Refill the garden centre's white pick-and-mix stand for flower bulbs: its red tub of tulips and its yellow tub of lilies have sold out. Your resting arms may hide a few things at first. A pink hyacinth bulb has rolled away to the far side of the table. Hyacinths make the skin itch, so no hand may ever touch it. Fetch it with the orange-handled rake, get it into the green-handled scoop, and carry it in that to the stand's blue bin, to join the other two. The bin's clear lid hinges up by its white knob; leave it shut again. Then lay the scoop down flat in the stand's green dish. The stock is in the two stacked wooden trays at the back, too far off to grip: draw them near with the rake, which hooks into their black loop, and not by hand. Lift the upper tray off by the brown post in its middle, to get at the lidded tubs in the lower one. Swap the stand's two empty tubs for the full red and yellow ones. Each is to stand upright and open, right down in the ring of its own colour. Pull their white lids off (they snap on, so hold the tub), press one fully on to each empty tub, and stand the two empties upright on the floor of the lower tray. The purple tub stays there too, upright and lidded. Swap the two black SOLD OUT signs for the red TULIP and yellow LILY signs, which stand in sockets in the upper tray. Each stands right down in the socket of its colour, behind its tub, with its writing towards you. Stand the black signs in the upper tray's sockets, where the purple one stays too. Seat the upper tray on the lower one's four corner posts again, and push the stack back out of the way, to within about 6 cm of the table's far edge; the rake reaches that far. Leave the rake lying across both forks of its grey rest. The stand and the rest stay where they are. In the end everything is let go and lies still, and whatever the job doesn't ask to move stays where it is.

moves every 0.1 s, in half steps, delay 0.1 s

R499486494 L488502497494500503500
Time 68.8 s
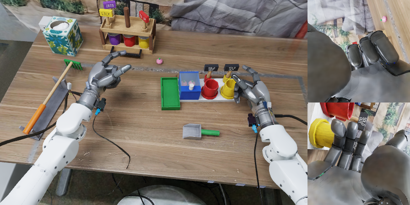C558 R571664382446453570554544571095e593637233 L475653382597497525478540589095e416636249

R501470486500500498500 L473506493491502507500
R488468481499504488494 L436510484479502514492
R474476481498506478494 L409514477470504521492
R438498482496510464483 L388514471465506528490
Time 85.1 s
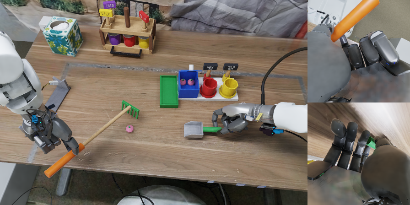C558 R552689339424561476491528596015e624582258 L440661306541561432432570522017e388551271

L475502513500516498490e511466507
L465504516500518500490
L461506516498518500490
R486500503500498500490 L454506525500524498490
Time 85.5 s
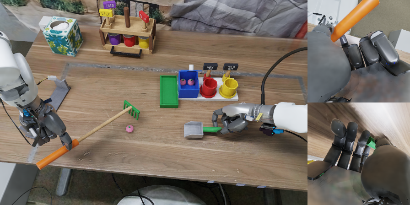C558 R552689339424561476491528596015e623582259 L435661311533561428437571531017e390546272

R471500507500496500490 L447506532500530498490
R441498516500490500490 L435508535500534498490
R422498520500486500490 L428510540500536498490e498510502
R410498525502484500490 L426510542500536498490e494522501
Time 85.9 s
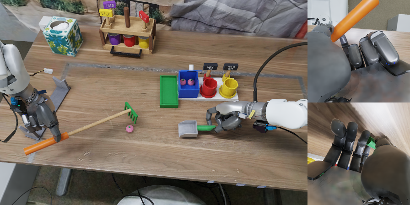C558 R543688342426561471486528595015e619583264 L421662319512562422448571548017e391544273

R408500526502484500490e453524549 L434510541500534496490
R408500526500484500490e449526548 L436508543502536498490
R408498526500484500490 L432508543502534500490
R408498526500484500490 L445506534502528500490e499530508
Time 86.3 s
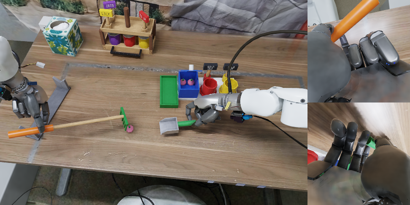C558 R526688347430561464476527593015e610586274 L409664328493562422464571560017e391548275

R410498523500486500490 L457506527500520500490e496532504
R430500519500488500490 L480504516500510496490
R447500514500490500490 L487502513500508498490
R471502509 L494500505
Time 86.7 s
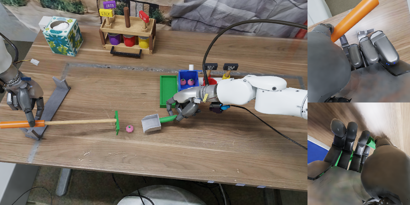C558 R512687350433561458468527591015e600588281 L403665332486563424472571564017e391552276

R480500504
R492502501
hold
hold
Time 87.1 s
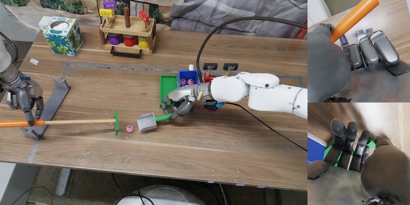C558 R510687351433561457467527590015e597589282 L402665332485563424472572564017e391552277

hold
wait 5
R494512499500502500490 L514508501
R490522499500506500490 L526516501500498500490
R487530495 L530532501
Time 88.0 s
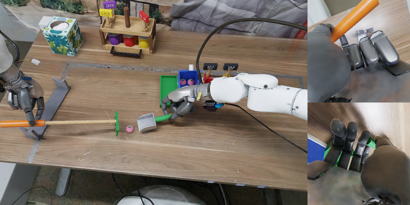C558 R509689351433561458468527591015e597590282 L404666332485562423471572564016e392552278

R489530495498504498490 L522542502
R494526497 L520538500
R498520498 L521526504
R500512498 L529512507
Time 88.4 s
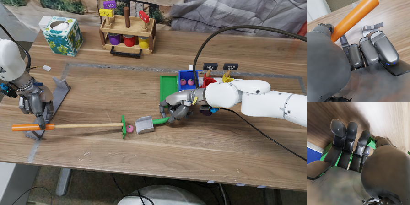C558 R507694351432562460471528591015e595592283 L409673332486562423471572563016e394554282

R500504498 L535504508
L539500508
L537500508
L535498506e505504506
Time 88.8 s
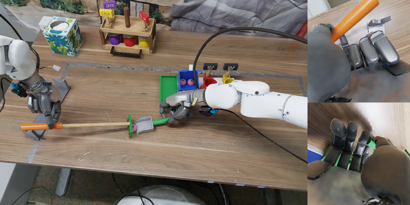C558 R508694351432562460471528592015e594593283 L415673334486562423471572563016e396554284

L535494504e503502506
L526494503
L518494502
L500490500
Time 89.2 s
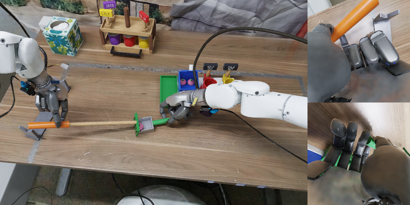C558 R507694351432562460471528591015e594593283 L420673334486562423471572564016e397554285

L484484498
L463472494
L451466491
R500496500499500508490 L455468493
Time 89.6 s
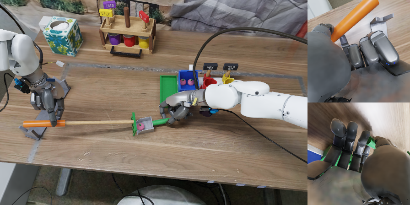C558 R507694351432562459471528591015e594593283 L416669333485562423472572564016e395553283

R500490500498500516490 L465474496
R506488503496502523490 L477484496
R511486507495502527490 L486490497
R509488507495502525490 L492496499
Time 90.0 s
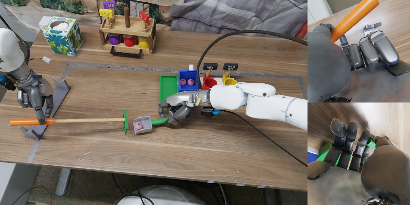C558 R506692350426552457466526590015e594596281 L410664333485562423471572564016e393552278

R509492507496502523490 L496498500
R504494504498502516490
R504498504497502510490
R502500504
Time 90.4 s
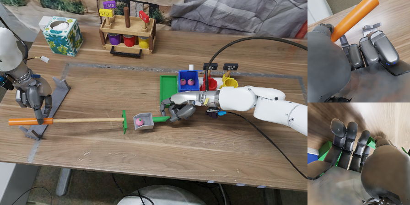C558 R507689350419540456463523590015e592601280 L410664333485563423471572564016e392551278

R500498504
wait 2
R502500504
R502500504
R502500502
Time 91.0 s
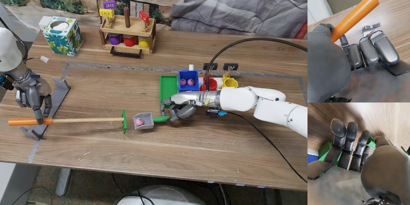C558 R507689351419538456463523590015e592602279 L409664333486563423471572564016e392551278

hold
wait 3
R510486503500502498490
R517474504500506498490
R552460515502514498490
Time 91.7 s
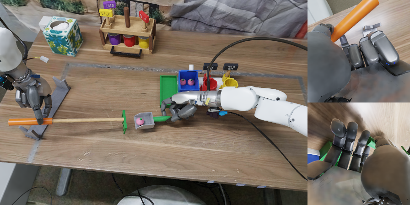C558 R509687351418539458465524591015e596600278 L409664333486563423471572564016e392551278

R580456520502522496490
R605464525499528494490 L511502509502490498490
R609468525499530494490 L522504518502482498490
R609472525499530494490 L549512545508464497490
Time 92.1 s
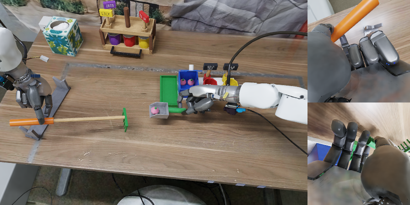C558 R527681356413542473483525595015e609592272 L411664334492563423468572562016e393552279

R611472525501530494490 L573516567512450495490
R600476532501528492490 L586518578512442495490
R588480535499524492490 L591520579512438495490
R565484544499516490490e507492493 L584518578512442495490
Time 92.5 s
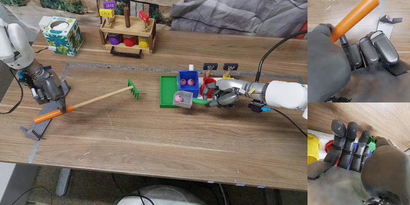C558 R545677361412545489501526597015e617587266 L426667346522567429450570551016e397554285

R550488553499512486490e493496511 L580516572512446495490
R533490565499508486490 L573514569512450495490
R519492570496504484490 L569514563510454495490
R506488560496502478490 L564514560508458497490
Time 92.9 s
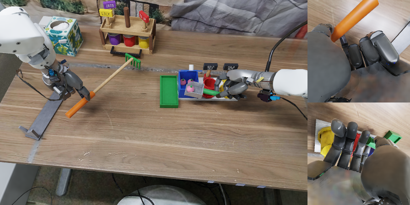C558 R554676371416553494511528595015e616585268 L441670359550570449436570533016e403560292

R497480549495500472490 L560514556508458497490
R487474529493498467490 L560516556510460497490e526546521
R486470520492498465490 L558522554510460497490
R481472512490498463490 L553526543508466495490
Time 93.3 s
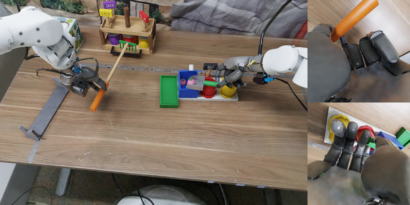C558 R555674379428569492518530594015e608581277 L453673370565571471431570516016e409567297

R477474510490498463490 L540530534506474497490
R475476511490496463490 L518526520502486500490
R477478510490498463490 L509522509
R481480510493498467490 L502512504
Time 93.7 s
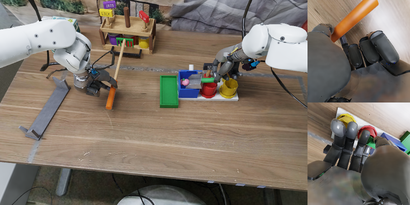C558 R552669381450585485527532591015e595573287 L460679376569570483430571507016e413573299

R481482510493498469490 L504504502
R491488507496498478490 L504500500
R493492507499498486490
R502496504499500492490
